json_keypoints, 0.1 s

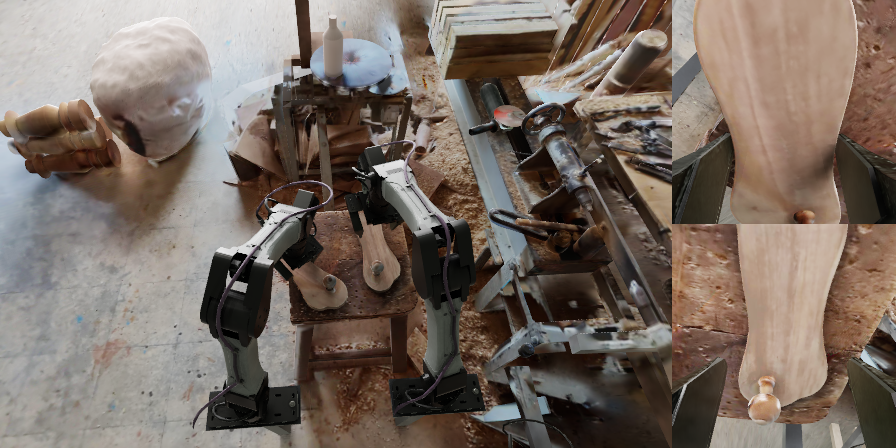R 411 -110 87, 22 6 -97, 21 -98 -1, 87. L 327 100 44, 15 16 -97, 65 -76 -2, 74. Camera -118 26 952, 54 -3 -84, -6 -100 0
{"right": {"points": [384.3, -117.1, 203.7, 399.9, -58.1, 87.4, 421.9, -162.8, 86.4]}, "left": {"points": [308.8, 80.4, 160.5, 358.0, 64.6, 42.5, 296.6, 135.6, 44.7]}}

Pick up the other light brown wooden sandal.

{"right": {"points": [384.4, -117.2, 203.7, 399.9, -58.1, 87.4, 421.9, -162.8, 86.3]}, "left": {"points": [302.1, 86.4, 175.2, 340.2, 86.1, 58.4, 304.8, 125.8, 58.8]}}
